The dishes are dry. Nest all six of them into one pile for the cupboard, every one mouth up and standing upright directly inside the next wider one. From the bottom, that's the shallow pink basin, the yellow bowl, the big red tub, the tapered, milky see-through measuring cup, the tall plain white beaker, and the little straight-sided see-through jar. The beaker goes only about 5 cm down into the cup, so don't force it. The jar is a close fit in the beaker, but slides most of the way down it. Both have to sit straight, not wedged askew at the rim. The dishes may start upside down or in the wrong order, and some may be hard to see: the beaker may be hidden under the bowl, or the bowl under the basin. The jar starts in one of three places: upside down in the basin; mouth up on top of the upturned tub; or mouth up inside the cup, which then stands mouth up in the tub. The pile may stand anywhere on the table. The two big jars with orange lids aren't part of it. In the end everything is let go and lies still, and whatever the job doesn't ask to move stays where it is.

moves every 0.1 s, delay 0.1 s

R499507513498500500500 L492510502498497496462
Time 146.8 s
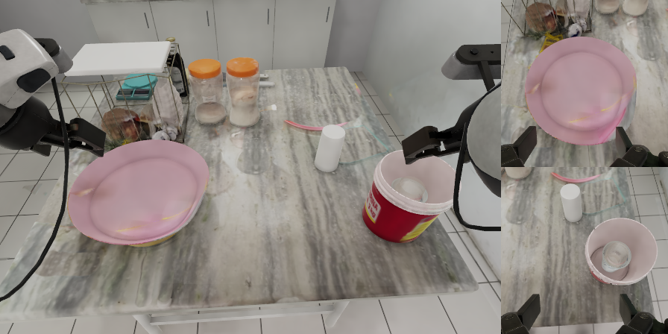C546 R576589340503589546600498499088e555540192 L423586346502587549600500497088e436541195

R498514526496500500500 L485521504497495493462
R497520539494500501500 L478530506495492490463
R497517536494501501500 L481526506496493491480
R496517541493501502500 L480527507496493491495
R496515545493501502500 L479527507496493490500
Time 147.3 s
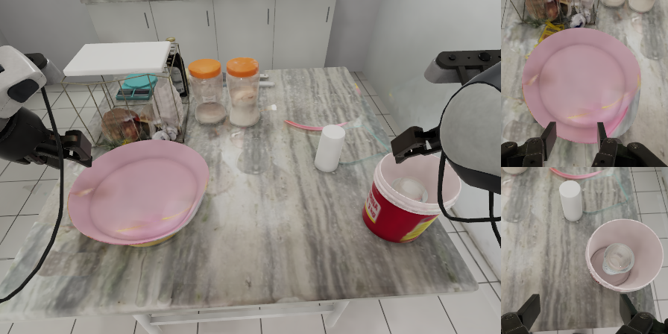C546 R575596348503591542600497500088e556531201 L417595347507589545600491503050e434537198

R495516550493502502500 L476530508495492489500
R495511541494502502500 L481523506497494491500
R494513543494502502500 L480524507496494491500
R494514545494502503500 L479526507496494490500
R493516550494502503500 L475529508496493489500
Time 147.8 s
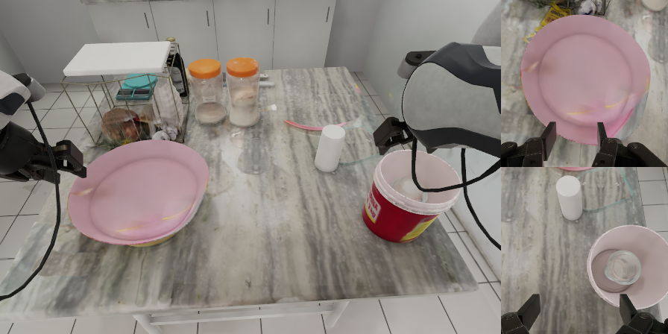C546 R574602359504593536600496500088e558520218 L411604348513590541597480513050e432531205

R494512541495501503500 L479521507497495492500
R494514543495502503500 L478522508496494492500
R494515546495502503500 L477522509496494491500
R493516550495502502500 L475526511496493489500
R493512541496502502500 L480520510497495492500
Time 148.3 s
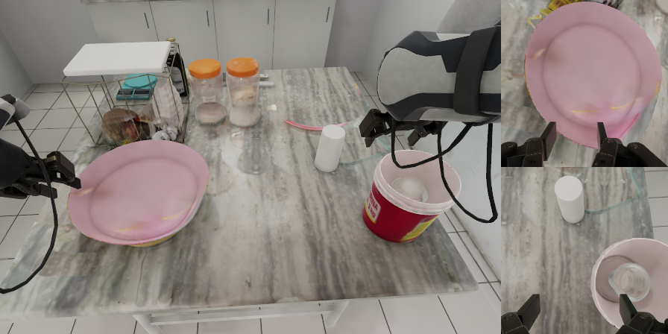C546 R573608373503596529600497500088e560514239 L403616349522590538591467524050e428524215

R493514544495502502500 L480522511496495492500
R494516546495502503500 L481523513496495491500
R494517550494502503500 L479526514496494489500
R494513540495502503500 L482520513497496492500
R494515542494502502500 L480523513496496492500
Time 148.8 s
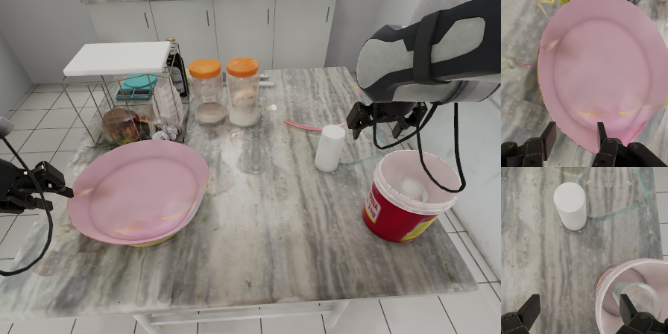C546 R571615386503597523600497500088e561512257 L395626350530589536584458534050e423519227

R493516543494502502500 L479524514496495491500
R492517547493502503500 L477528514496494489500
R493513538494502502500 L481522512497496492500
R493515540494503502500 L480524511496496493500
R493516543493503502500 L480524512495496491500
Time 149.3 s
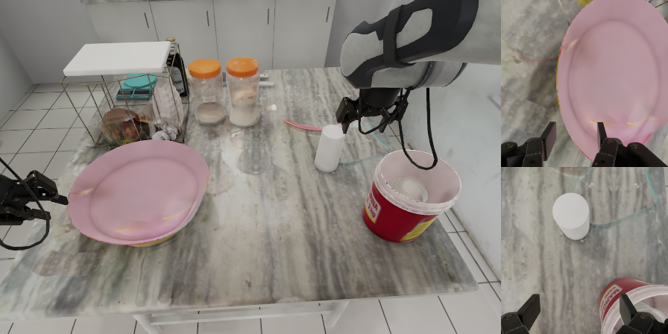C546 R569621399502599517600498499088e561515275 L388635352537586535575450543050e418515243

R493517547493502502500 L478527512495495489500
R494513539494502502500 L480521510495497493500
R495515541494502502500 L484514508496499497500
R494517543494503502500 L493505508
R494517545494503502500 L499499507
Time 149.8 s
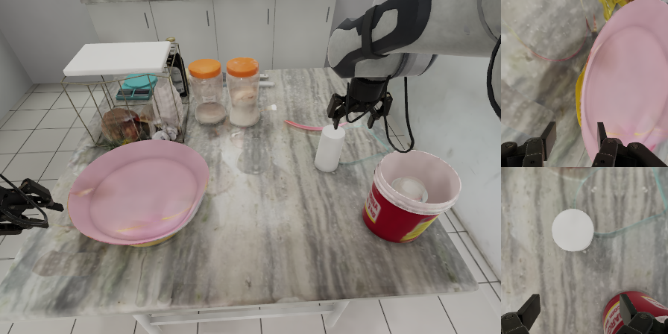C546 R568627410502599510600498499088e562521289 L382643353542584533568447550050e418514259

R494513539495502502500 L502496505
R494513536495502502500 L502495504503501498500
R494510532495502502500 L502495503
R494508529496502502500 L502497503
R494506526497502502500 L502498502
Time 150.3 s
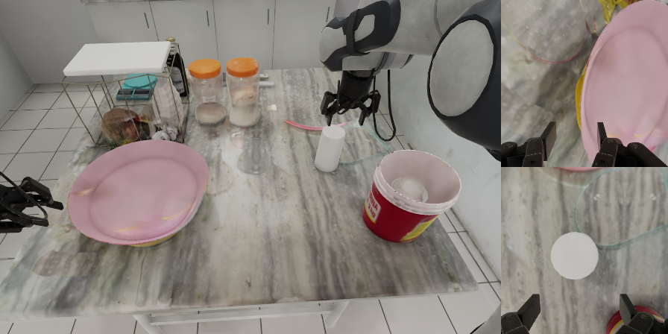C546 R567633422502600504600498499088e562530303 L381643354543584533568446549050e418514262

R494505523497502502500 L502499502
R494503519497503502500
R494502517498503502500
R494502516498502502500
R494502515498502502500
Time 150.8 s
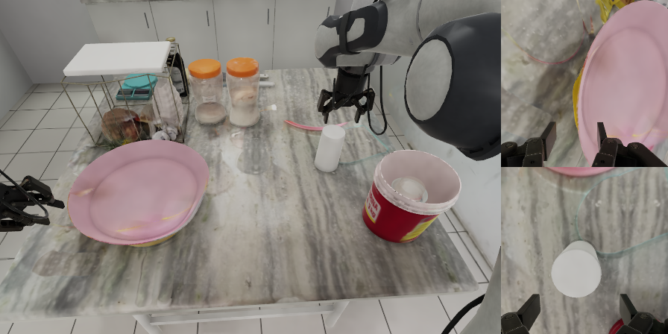C546 R566636427502600502600498499088e562535309 L382642355544584533568445549050e418514262

R494502514498502502500
R495501512498502502500
R495500509499502502500
R495499507499502502500
R495498505499502502500
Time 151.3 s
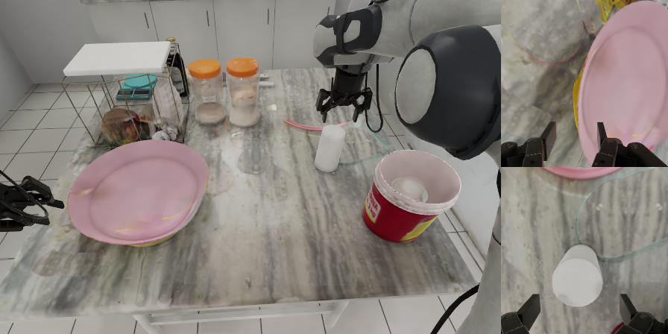C546 R566637429502600500600498499088e562538312 L382642355544584533568445549050e418514262

R495497504499502502500
R495497504499502502500
R496498504
R497499504
R498501502
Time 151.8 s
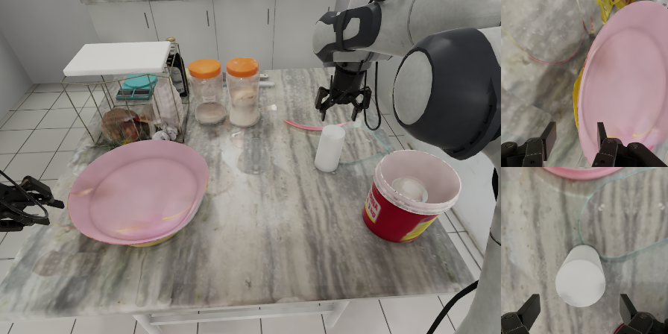C546 R565636430500600500600500497088e562539313 L382642355544584533568445549050e418514262

R500501501
hold
hold
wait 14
R499513499 L507512504
R499527499 L514524509
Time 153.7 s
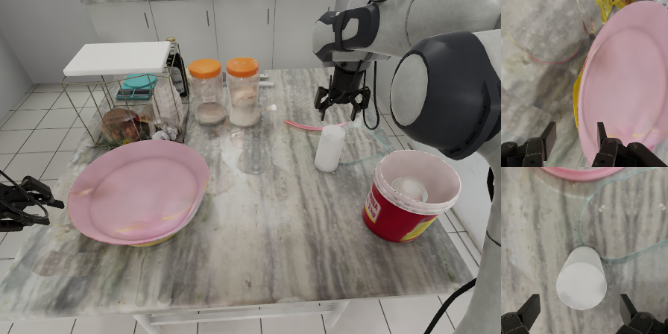C546 R565637431500600499600500497088e562540314 L382642355544583534568444548050e419514264

R499531499 L515529508
R499538501 L512537505496501503500
R500540503 L508539505495501505500
R500537503 L505536504495501505500
R499534504 L504533503495501505500
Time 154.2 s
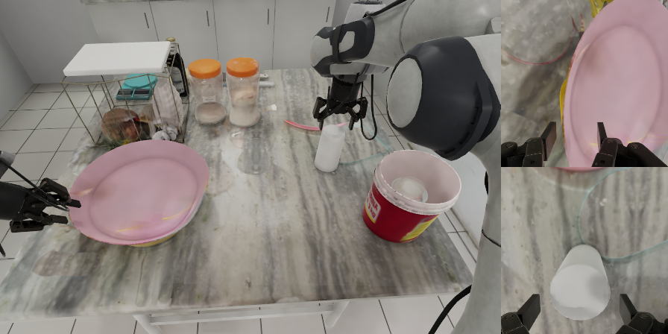C546 R565646430500600498600500497088e562542316 L389648359546581537566441547050e421514270

R499527504 L500525501495501504500
R499523504 L497517500496500504500
R499516504 L494511500497500503500
R499511503 L494508501498500503500
R499508503502500500460 L494507501498500502460
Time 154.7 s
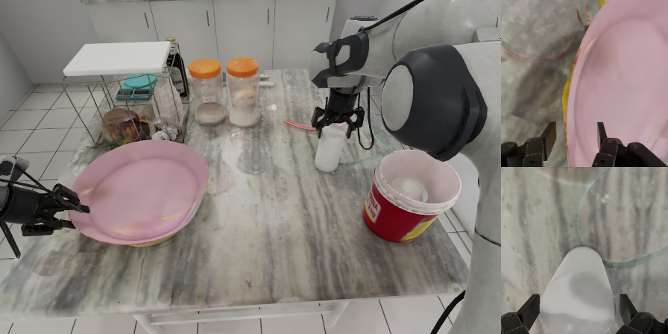C546 R565653430500600498600500497088e562544318 L390654360545582535567443548050e424516278

R499507503502500500460 L494507501498500502460
R499507503502500500460 L495507500498500502460
R499507503502500500460 L496506500498501502467
R499507502502500500460 L498505500499501501483
R499507500501500500460 L500502501499500501491
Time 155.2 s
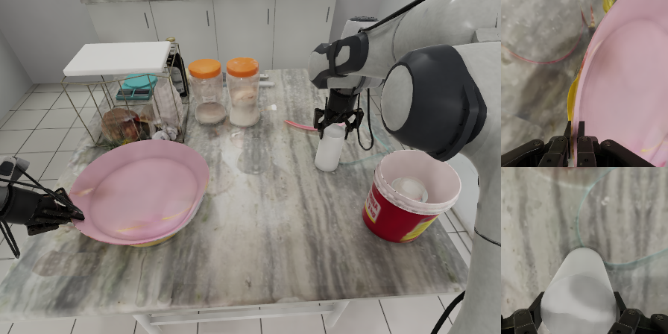C546 R565653431500600500600500497073e562544318 L389656360543584533568446549004e425516280

R499507498
R499507497
R499507497 L502500498
R499507497 L502500498
R499507497 L502500498
R499507497 L502500498
R499507497 L502500498
R499482497 L503476499
R499458497 L504453499
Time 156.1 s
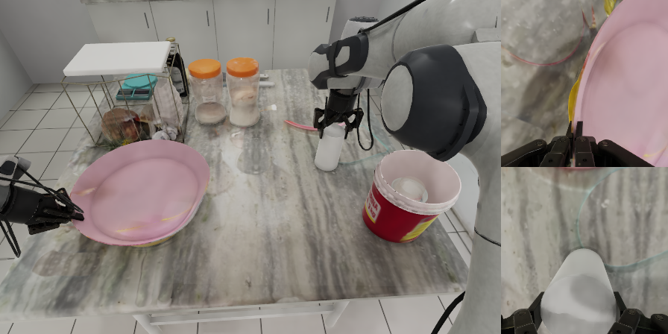C546 R565653431500600500600500497073e562544317 L389656360543584533569446549004e425516279

R499443497 L517451501
R499433497 L532453506505499497496
R499432496 L545463506507499495496
R499448496 L542475503505500496496
R498456492499500504490 L543482503503501497496
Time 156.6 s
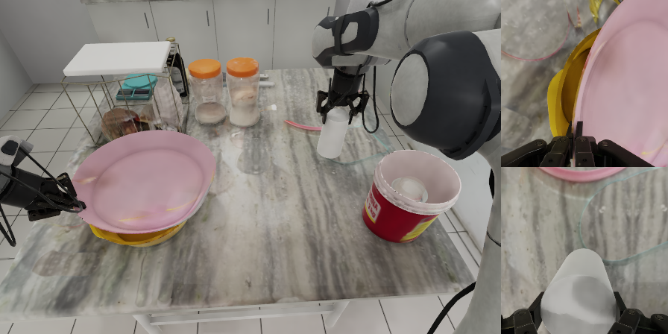C546 R565637431500600501600500497073e562539313 L395645362542585531569448550004e420514264

R498461489499500508490 L542486504502500498496
R498460485499500511490 L545488506
R501466487499498509490 L536489505
R499468481500498511490 L538489505503500498496
R495471475500497514490 L540489506503500498496
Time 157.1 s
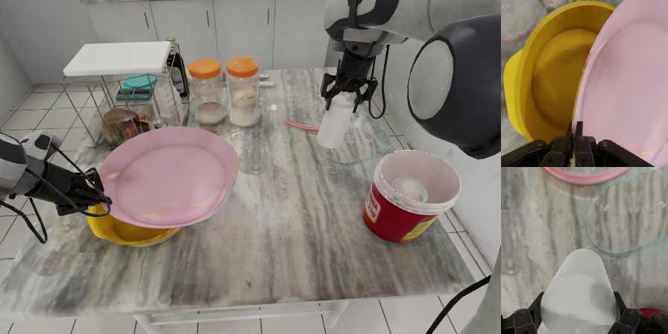C546 R565625429491600501599509494073e564535309 L410644364542586530569448550004e419513259

R492472468500497517490 L546488508503499497496
R495478470500497513490 L538487507504499496496
R495478467500497513490 L540489508504499496496
R492478466501497514490 L541490508503498496496
R489477463501497517490 L547491509503498497496
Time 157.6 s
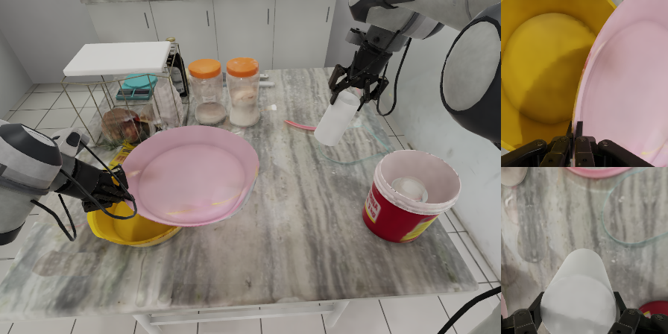C546 R564617421472596502596528494073e567530303 L425645367542585530570448549004e421513259

R492481468501497513490 L538490507503498497496
R493481468501497513490 L540492507503499497496
R492481468501497514490 L540493508502499497496
R490480466501497517490 L545495509502499497496
R492482472501497513490 L535495508502499498496
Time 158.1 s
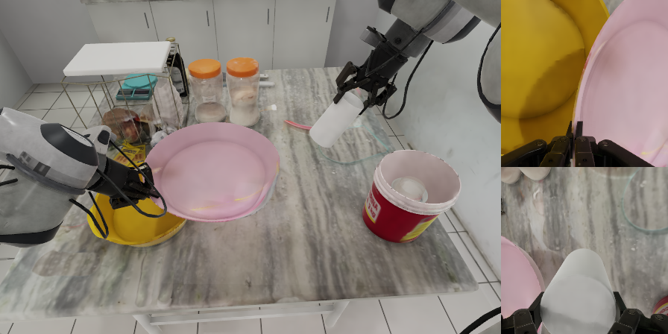C546 R562613413454589502589546494073e570526297 L441645369543584532569446549004e422513261

R493482472502497513490 L536499509
R492482472502497514490 L537502510
R490481470502496517490 L542504511
R492484474502497513490 L533502511
R493484475502497513490 L534503514
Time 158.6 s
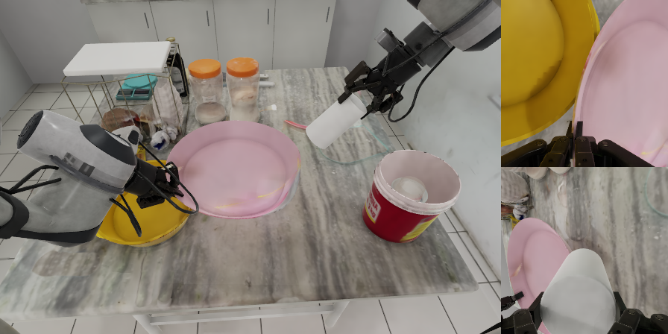C546 R562610406440580503580560495073e572524293 L454646370544584532568446550004e426513264

R492483476502497515490 L536503517501500499496
R490482474502497517490 L541504519
R493484478502497513490 L533503518
R494485478503497513490 L535506518
R493484478503497515490 L537508519503501500496
